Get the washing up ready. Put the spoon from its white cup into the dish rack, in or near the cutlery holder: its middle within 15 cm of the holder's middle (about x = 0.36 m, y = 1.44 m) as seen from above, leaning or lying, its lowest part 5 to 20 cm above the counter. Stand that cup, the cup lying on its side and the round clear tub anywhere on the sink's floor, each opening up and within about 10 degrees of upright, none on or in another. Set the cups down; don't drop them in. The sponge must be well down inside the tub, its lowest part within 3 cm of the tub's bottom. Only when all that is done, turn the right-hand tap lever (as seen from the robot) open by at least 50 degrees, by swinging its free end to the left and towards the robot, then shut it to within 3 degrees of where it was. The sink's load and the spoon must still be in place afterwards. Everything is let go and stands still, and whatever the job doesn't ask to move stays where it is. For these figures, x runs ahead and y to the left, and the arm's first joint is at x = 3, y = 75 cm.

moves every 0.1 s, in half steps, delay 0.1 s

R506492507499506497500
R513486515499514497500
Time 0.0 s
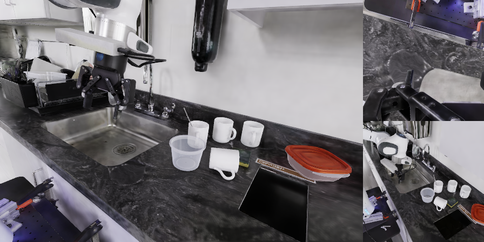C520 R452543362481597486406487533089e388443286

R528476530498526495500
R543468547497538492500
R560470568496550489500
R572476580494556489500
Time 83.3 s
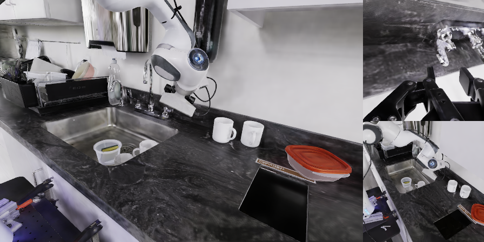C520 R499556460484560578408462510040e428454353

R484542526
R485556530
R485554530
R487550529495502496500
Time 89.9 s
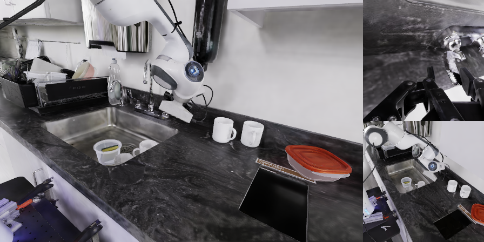C520 R498566467484560578408462510040e431459360

R500504500
hold
hold
hold
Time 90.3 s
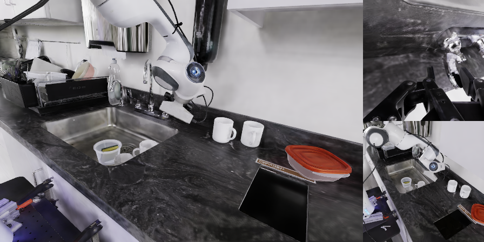C520 R498566468483560578408462510040e431459360

R493496495
R487492490
R488482482
R487472475
R492454459
R496438444
R497424427501502498515
R496418415503502499515
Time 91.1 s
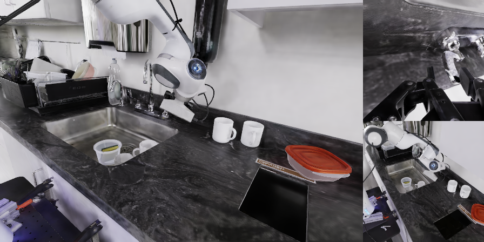C520 R499562464484562577408463510043e430457357

R487420405502500501536
R472426400503500503526
R462438411503498503534
R459448425505498504527
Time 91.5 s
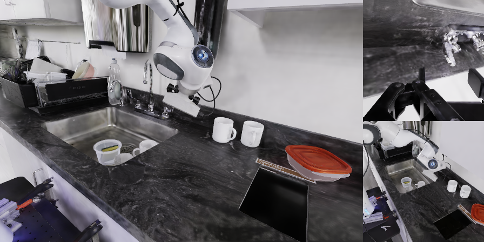C520 R502554451486562577407464512071e428451349

R458462451505498504518
R461472470505498504509
R464480482
R468484488
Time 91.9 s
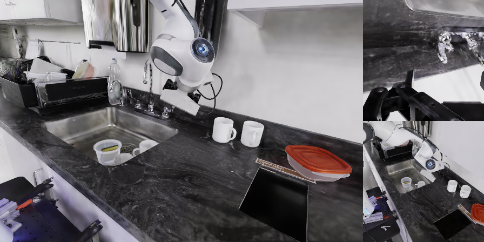C520 R501551446485562577408463512089e426448344

R471484492
R473482492
R476482494
R481486494
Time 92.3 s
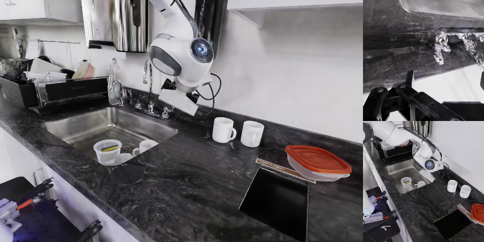C520 R499550445484561578408462511089e425447342

R488492497
R494498499
hold
R503506503
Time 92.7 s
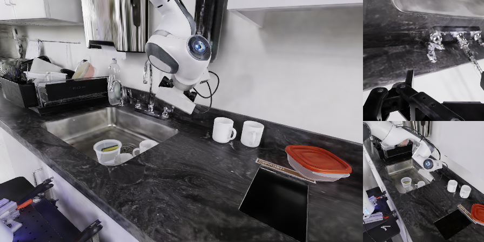C520 R497548445483560578409461510089e424446340

R505506502
R505504502
R505504502
R505504502
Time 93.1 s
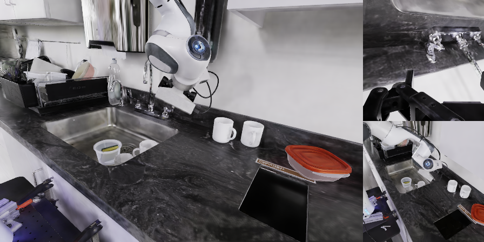C520 R496548445483560578408461510089e424446340

R505504502
R505504502
R505504502
R505504502
R505504502
R505502502
R505500502
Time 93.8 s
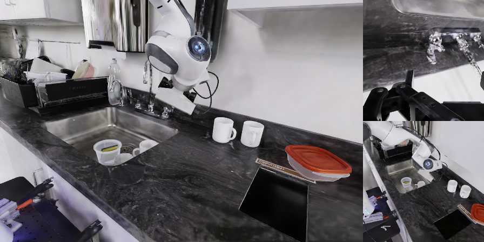C520 R496549445483560578408462510089e424446341

R505498502
R505498502
R504498502
hold
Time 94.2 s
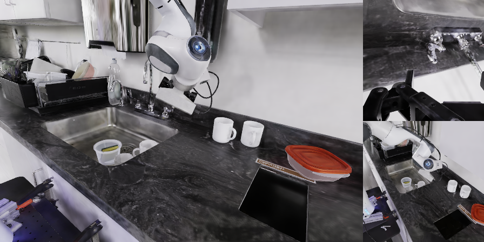C520 R497549445484560578408462510089e424446341

hold
hold
hold
hold
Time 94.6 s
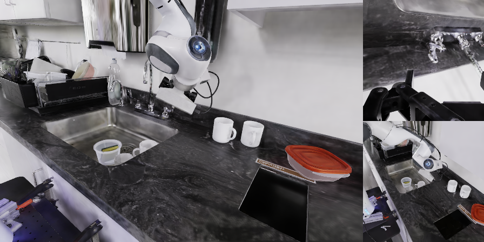C520 R497549445484560578408462510089e424446341

done
